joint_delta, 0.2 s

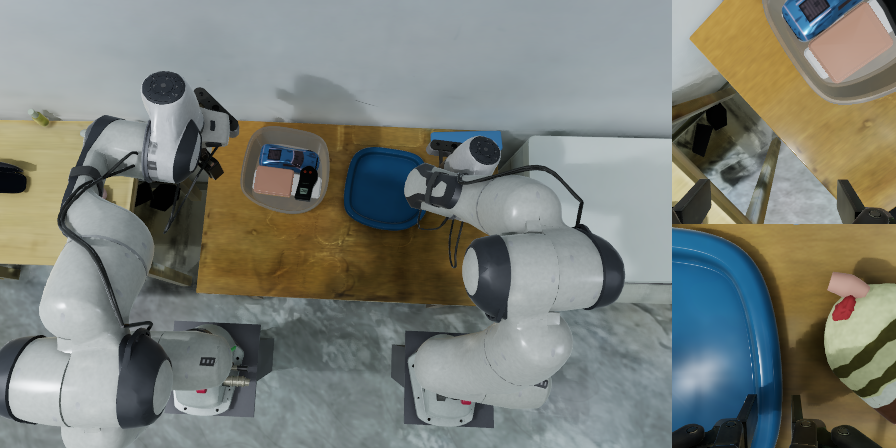R joints -7 15 10 -147 16 160 -12, 444 -267 28, 0 13 -99, -2 -99 -13, 27. L joints 2 -16 -4 -141 5 123 37, 438 306 256, -3 8 -100, -66 -75 -4, 88. Camera 69 -19 1358, 21 0 -98, 4 -100 0

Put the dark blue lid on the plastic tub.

R503524504517503509498499
